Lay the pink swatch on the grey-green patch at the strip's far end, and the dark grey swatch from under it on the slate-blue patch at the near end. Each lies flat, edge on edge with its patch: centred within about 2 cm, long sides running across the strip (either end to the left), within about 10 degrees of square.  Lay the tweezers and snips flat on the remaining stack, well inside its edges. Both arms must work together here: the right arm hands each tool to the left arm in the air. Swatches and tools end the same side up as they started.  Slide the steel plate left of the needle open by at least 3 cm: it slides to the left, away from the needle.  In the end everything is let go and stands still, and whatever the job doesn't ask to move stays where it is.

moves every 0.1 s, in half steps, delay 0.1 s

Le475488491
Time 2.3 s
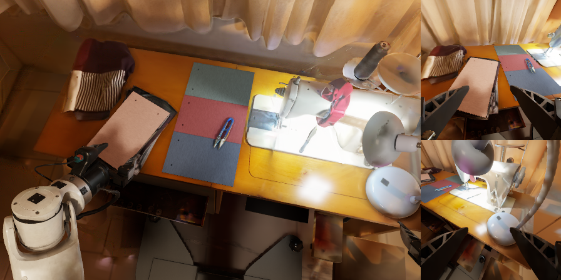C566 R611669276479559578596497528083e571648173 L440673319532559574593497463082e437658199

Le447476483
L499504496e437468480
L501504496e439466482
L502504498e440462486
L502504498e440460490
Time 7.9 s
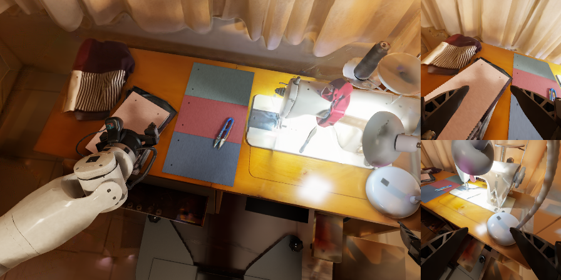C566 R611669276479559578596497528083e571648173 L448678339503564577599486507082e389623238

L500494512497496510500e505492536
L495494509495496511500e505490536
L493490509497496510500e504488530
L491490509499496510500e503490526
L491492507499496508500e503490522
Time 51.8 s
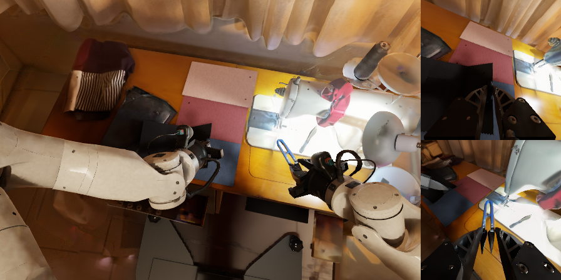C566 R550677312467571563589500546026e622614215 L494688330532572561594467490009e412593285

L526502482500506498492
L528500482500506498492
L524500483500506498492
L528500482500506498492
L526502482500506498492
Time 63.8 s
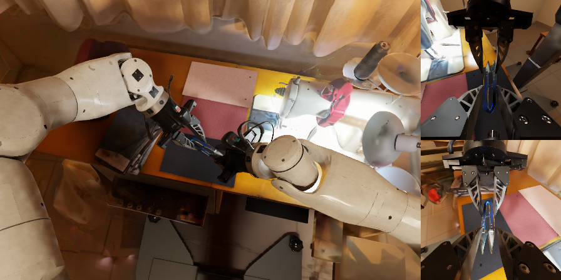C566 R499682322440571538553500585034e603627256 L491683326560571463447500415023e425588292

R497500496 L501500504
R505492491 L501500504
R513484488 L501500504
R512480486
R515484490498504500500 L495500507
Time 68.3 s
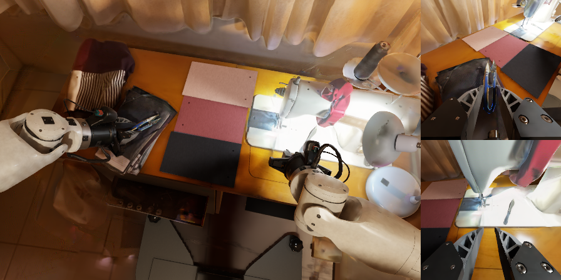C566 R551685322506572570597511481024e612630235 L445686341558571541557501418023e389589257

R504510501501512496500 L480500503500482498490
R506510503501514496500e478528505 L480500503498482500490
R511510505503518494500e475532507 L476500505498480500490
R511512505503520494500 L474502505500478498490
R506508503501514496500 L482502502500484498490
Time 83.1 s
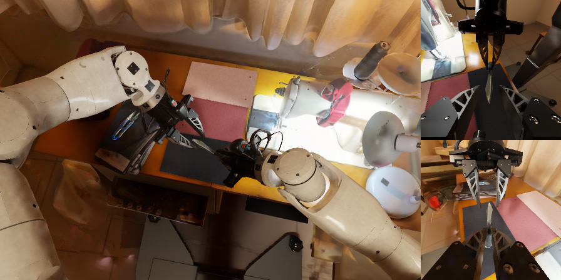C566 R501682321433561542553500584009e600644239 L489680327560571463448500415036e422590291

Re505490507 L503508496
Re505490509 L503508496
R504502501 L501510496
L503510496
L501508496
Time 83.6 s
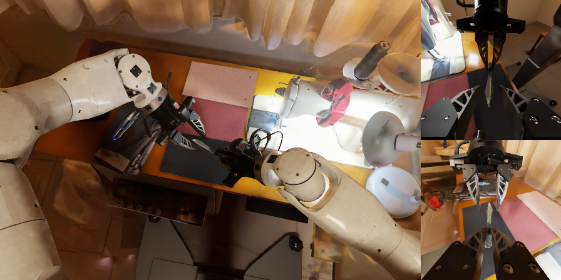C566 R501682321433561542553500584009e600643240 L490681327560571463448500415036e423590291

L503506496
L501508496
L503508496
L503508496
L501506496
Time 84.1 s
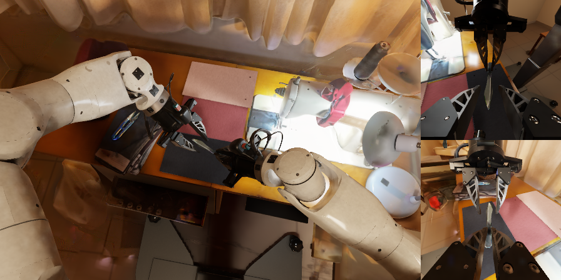C566 R501682321433561542553500584009e600643240 L491682326560571463448500415036e423590291

L500506498
Re505492507 L498504500
Re505492507 L498504500500500500464
L498502500500500500464
L498502500500500500478
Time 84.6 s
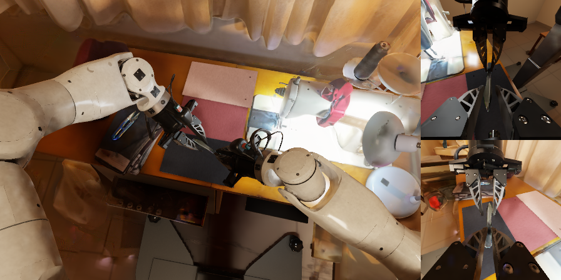C566 R501682321433561542553500585009e601642241 L492683326560571463447500415016e423591292

L498502500500500500491
L498502500500500500491
L498502500500500500491
hold
hold
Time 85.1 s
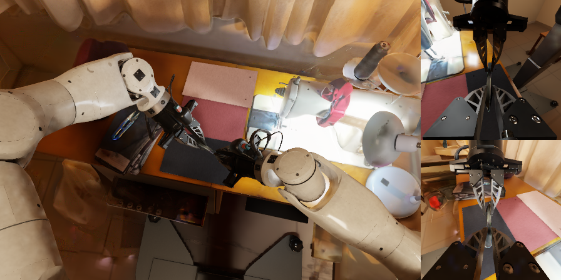C566 R501683321433561542553500584009e601642241 L492683326560571463447500415010e423591292

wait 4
R502498500500498500520
R502498500500498500520
R500498500500500500516
L504496499
R505494493 L504496499
R513484488 L504496499
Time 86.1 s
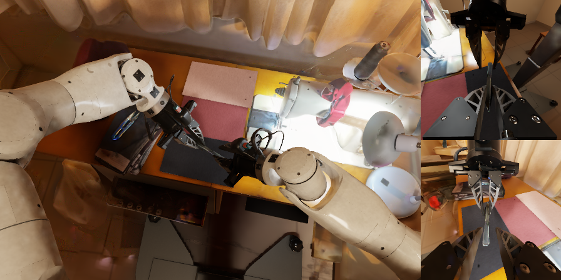C566 R501682321433561542553500585028e602641241 L491683326560571463447500415010e423591292

R517484488
R519488493498506498472 L493498505
R524490499498512498472 L483500512
R529490502500516500484 L476500517
R520494501500512500500 L483500510
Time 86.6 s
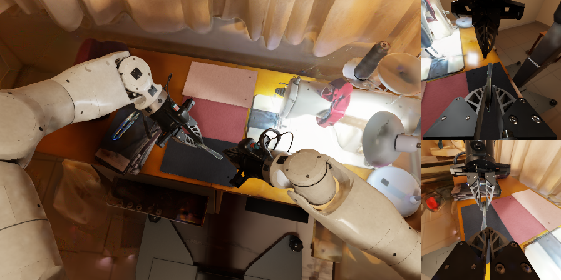C566 R506679320436562546558500581000e604640238 L489683327560571463447500415010e423591291

R515500504498512498500 L481500511500492500491
R513502510498514498500e500500500 L477502509500488500491
R510502511498516500500e500502500 L471502510500484500491
R512502511500516500500 L473502508500486500491
R507502505500510500500 L480502505498490500491
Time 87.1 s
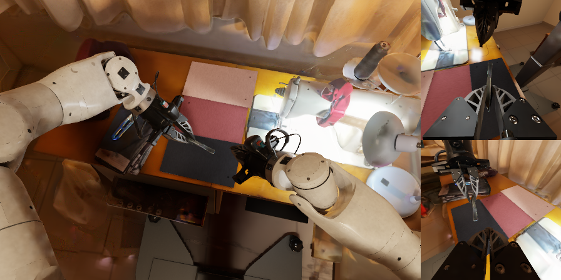C566 R511679323444563553569500572000e604641236 L484683330563571469455501411010e419591289

R509504509498514500500 L482502504498484500491
R516504516498522498500 L476502505500476500491
R516504516498524498500 L472502502500474500491
R514504516498522500500e488512502 L476502499500476500491
R517506518498524500500e489508506 L476502499500476498491
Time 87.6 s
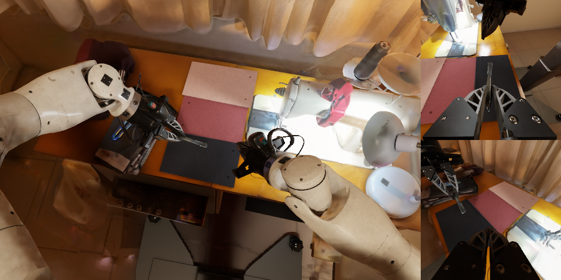C566 R515680327455565561581500559000e601645234 L478684332568571481473500404010e411590284

R519506518498522498500 L476504499498476498491
R517506518498522498500 L476504501498476500491
R519508520498524498500 L476502503500474500491
R519508518498524500500 L476502501500474500491
R517510518498522498500e486506514 L478502499498478500491
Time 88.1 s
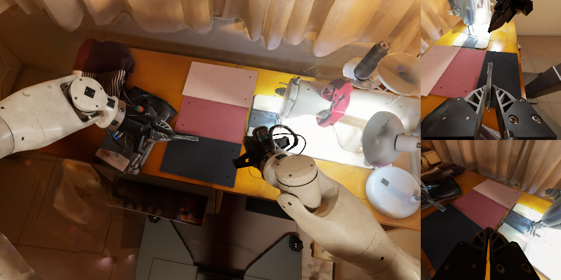C566 R521682332470566569591499540000e596649235 L471684333570571497496501400010e403589277

R517512520497520496500e490500519 L482500500500480498491
R515512522499518494500 L482502500500480498491e474508469
R513510518499516496500 L484502498498482500491
R512512517499514496500 L486502500500484500491
R515514520501516494500e488500518 L486500502500484500491
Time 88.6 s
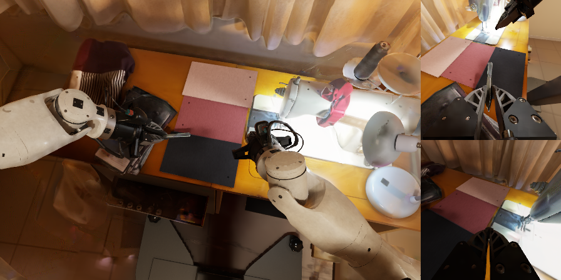C566 R525684337485568572597496524000e591652238 L466685334570571510514500401010e397589270

R515516522501516494500e489498522 L482504500500482500491
R513514520501514494500 L484500502500482498491
R510510515499510496500 L488502498498486498491
R510510515499510496500 L488502500500488500491
R513512520501514494500 L486500502500484500491
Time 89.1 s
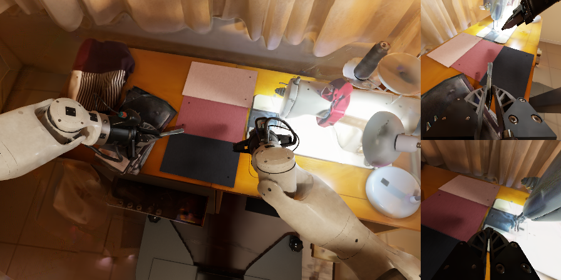C566 R529688341496568573599492513000e588653241 L462685335568571519527500404010e393590265

R515514522501516492500 L484502500500482500491
R513514522501514492500e481500523 L486502500500484500491
R510510517501510496500e489496520 L490502499498488498491
R510510517499510496500 L488500502500486498491
R513512518499514494500 L482502502500482500491
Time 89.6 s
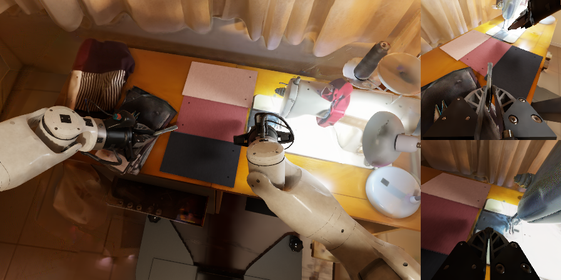C566 R533691346510567574599486500000e582654245 L457686336564571530542500409010e390591259

R515514522501516492500 L482502498498482500491
R517514524501516492500 L484500500500482500491
R510510515501510496500 L490500501500488500491
R506506511502506498500 L488502500500484498491
R508506511499508496500 L478502503500476498491
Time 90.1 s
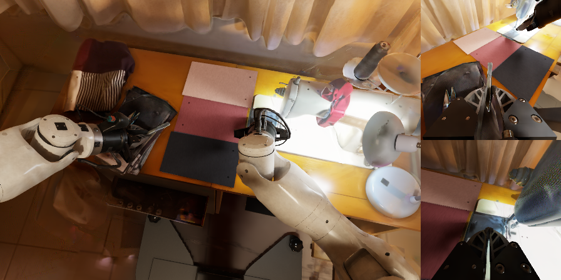C566 R536694350521566572598481488000e576654248 L453686337559571539555501416010e387593254

R508506511499508496500 L476504501498476498491
R503502508 L478502503500476500491
R503500504 L476502503500476500491
Re489508493 L480502501500478498491
Re489508491 L488500500500486500491
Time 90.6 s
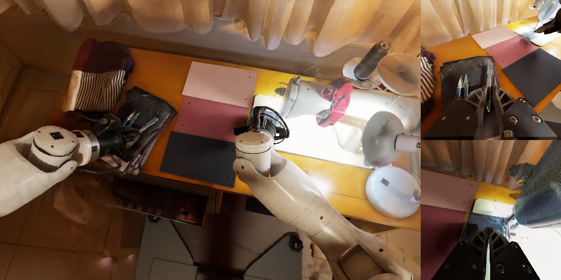C566 R538695352525566571597479485000e574655250 L446687338549571551572500431010e385595248

R498502498 L490502499500488500491
L486504502500484500491
L484506500500482498491
L488506500498486498491
L490504499498490500491
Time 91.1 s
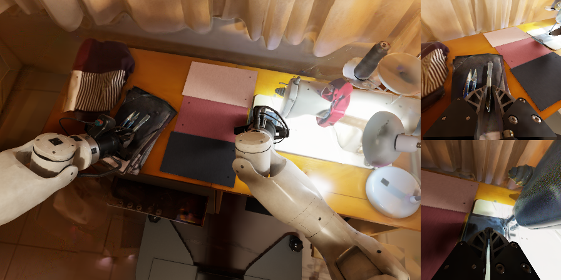C566 R537695352525566571597479485000e573655249 L442687339541570558581500442010e384596245

L496508499
L500510498
L500514498
L498514498
L500512498500498500491
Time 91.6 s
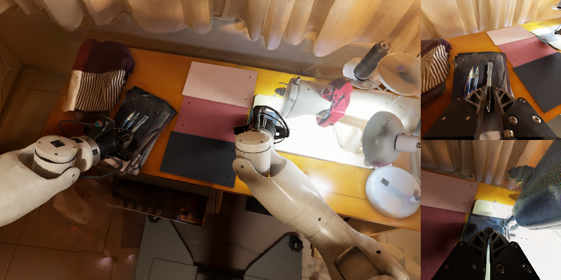C566 R537695352525566571597479485000e573656249 L441689339539571559583500444010e385596246

L498510500
L500510498
Re493506493 L498510500
Re493506493 L498510498
L498510498
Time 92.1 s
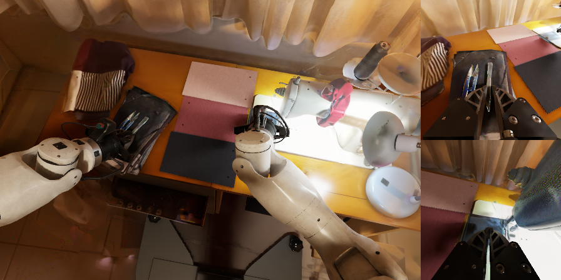C566 R537695352525566571597479485000e572656248 L441691339539571559583500445010e385596248

L500510498
L500508500
L498508500
L498510500
L498512498
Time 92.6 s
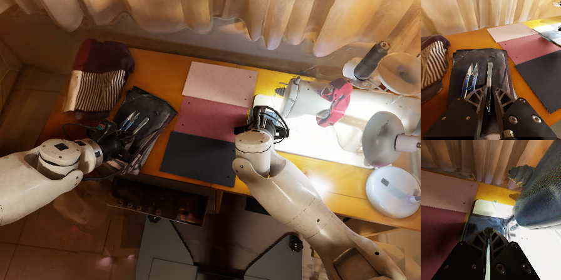C566 R537695352525566571597479485000e572656248 L441693339539571559583500445010e386595249

L500508498
L498504498500498500518
L500500500500500500518
L502502498500500498514
hold
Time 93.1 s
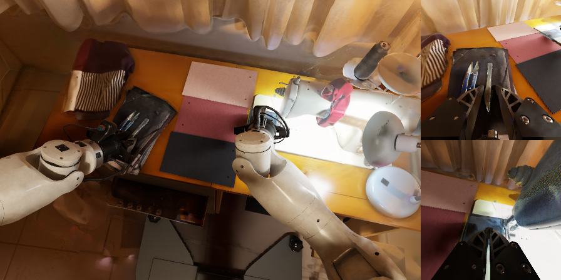C566 R537695352525566571597479485000e572656248 L441694339539570560584500445025e386595250

hold
hold
hold
R500512500 L500488500
R500524500 L500476500
R502524498 L499468496
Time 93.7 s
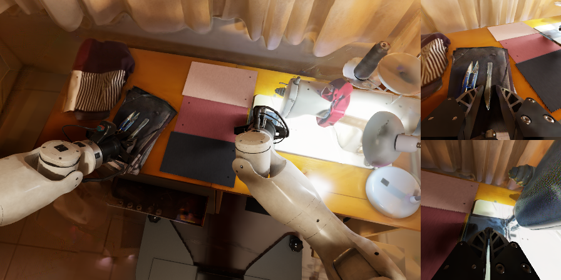C566 R537696352525565571597480485000e572656248 L440693338539571559584500446026e385596248

R502516498 L497470492
R500510500 L497472490
R502510498 L497470490
R500508498 L497468490
R500508500 L499476494
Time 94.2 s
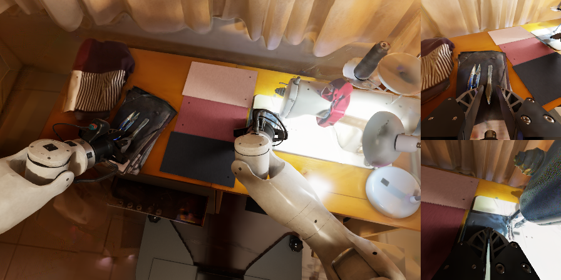C566 R537699352525566571597479485000e572656248 L439687336539571559584500446026e383598239

R502510500 L497480490
R502512498 L492482483
R501512496 L489480481
R501514496 L490478483
R501516496 L490478483
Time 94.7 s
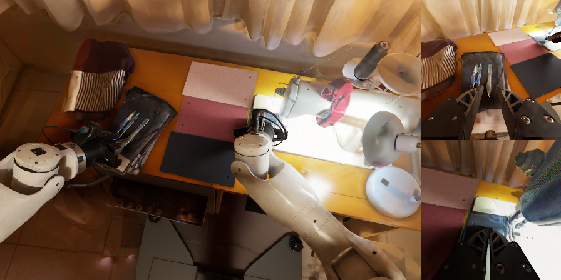C566 R537699353525565572597480484000e571656248 L436682332539571559584500445026e383602229

R501518496 L492482485
R501516494 L492484485
R501516494 L489484481
R493516495 L494488489
R483516496 L499494496
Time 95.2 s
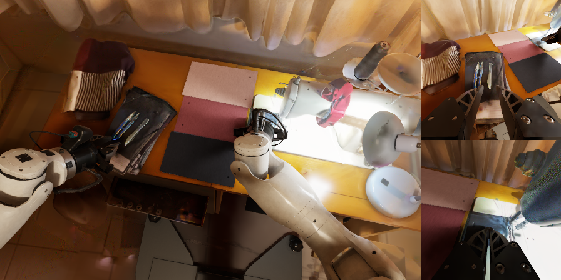C566 R537699353525564572597480484000e571657248 L433678328539570559584500446026e383605220

R475516497e472506500 L502498500
R471516498e470506502
R469518498
R469516498
R473516498
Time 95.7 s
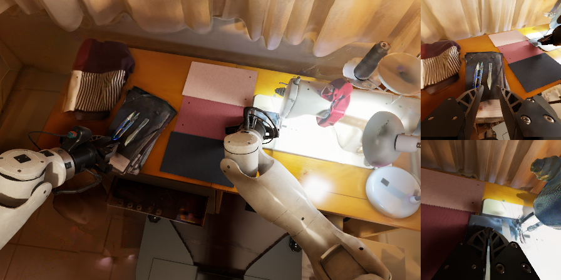C566 R531699354526564572597480484000e565657249 L433678327539570560584500445026e383605219

R475516497
R485516496
R493516493
R499504492
R499492492
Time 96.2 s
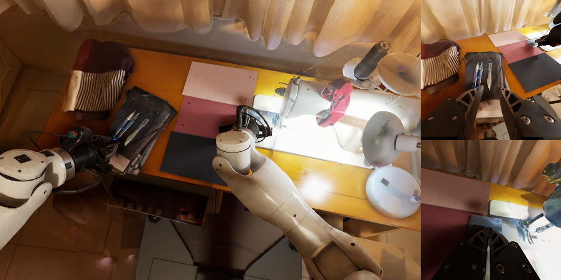C566 R527699355526565572597480484000e562657251 L433678327539570560584500445026e383605219

R499492494
R499486490e494508487
R498484482e493512481
R493480479
R495480478
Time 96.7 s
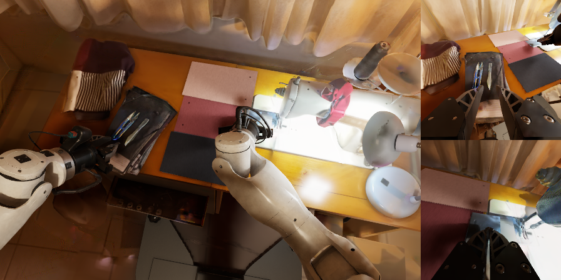C566 R527696352525566571597479485000e561658248 L433678327539570560584500445026e383605219

R495480478
R496486482
R500490482500500500540
R499492480500500500540
R499494478500500500540
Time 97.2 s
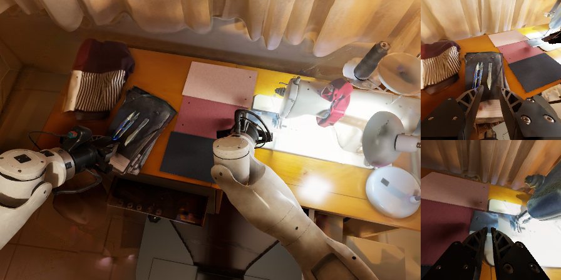C566 R525692347525565571597479485019e561660245 L433678327539570560584500445026e383605219

R499494480500500500521e493510479
R502496482500500500508e491510479
R498496484
R498496486
R498496488
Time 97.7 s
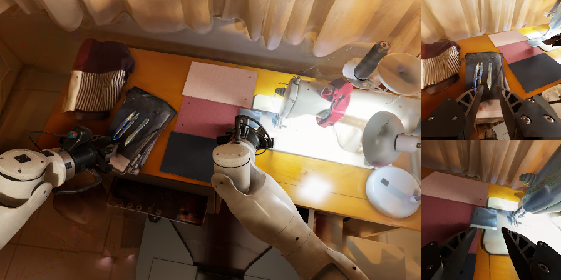C566 R525690343525565571597479485050e560662241 L433678327539570560584500445026e383605219

R501496490
R501496490
R501496490
R501498492e490506487
R501498494e488506487
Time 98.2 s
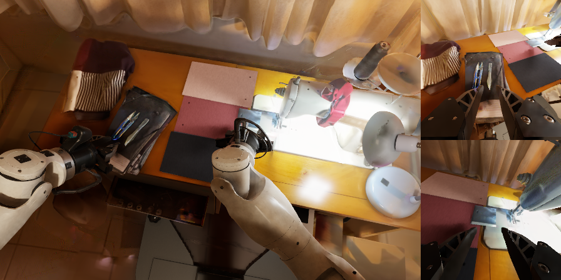C566 R525689341525565571597480485050e560662239 L433678327539570560584500445026e383605219

R499500492
R499498492
R501496492
R501496492
R501498492
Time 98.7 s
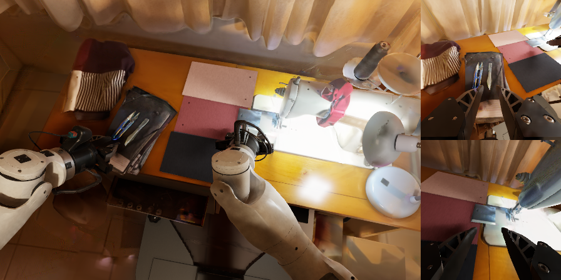C566 R524689339525565571597480485050e559663237 L433678327539570560584500445026e383605219

R501498494
R501498494
R501498492e490504487
R501498492e488504485
R499500496
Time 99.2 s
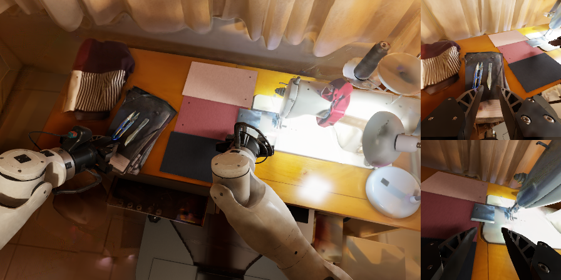C566 R525688337525565571597479485050e558664235 L433678327539570560584500445026e383605219

hold
hold
hold
hold
hold
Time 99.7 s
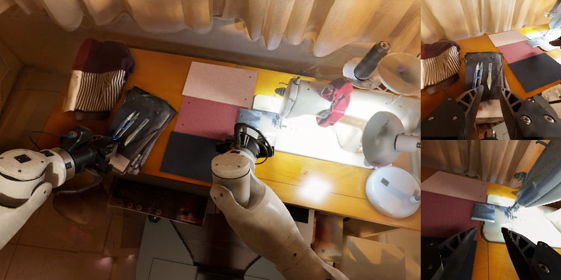C566 R525688337525565571597479485050e557664234 L433678327539570560584500445026e383605219

hold
hold
hold
hold
hold
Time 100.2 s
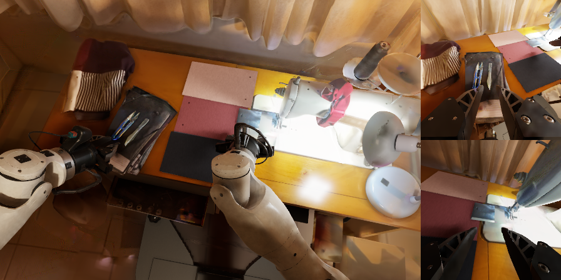C566 R525688337525565571597479485050e557664234 L433678327539570560584500445026e383605219

hold
hold
hold
hold
hold
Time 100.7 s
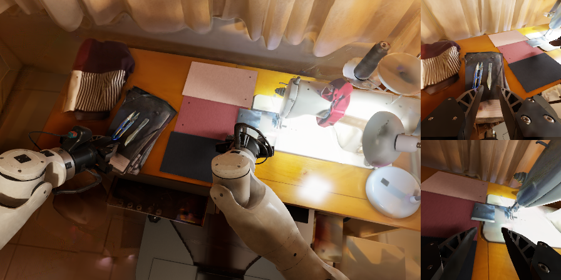C566 R525688337525565571597479485050e557664234 L433678327539570560584500445026e383605219

done
